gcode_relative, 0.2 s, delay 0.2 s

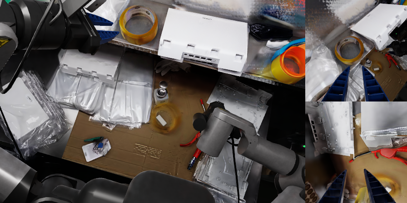R 396 -135 129, 39 -8 -92, -90 20 -39, 38. L 431 202 514, 53 -49 -69, -68 -73 0, 26. Camera 135 14 1062, 26 7 -96, 27 -96 0

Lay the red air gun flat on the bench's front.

T1 G91 G1 X0.0 Y0.0 Z0.0 A0.0 B0.0 C0.0 S38.2
T2 G91 G1 X-20.6 Y33.1 Z25.5 A-2.9 B-3.4 C2.6 S25.7
